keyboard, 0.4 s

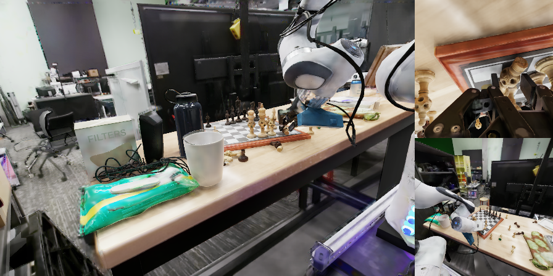R 281 231 739, -20 76 62, -98 -17 -10, 35. Camera 273, -3 31 95, 100 9 0

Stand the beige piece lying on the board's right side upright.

> x35
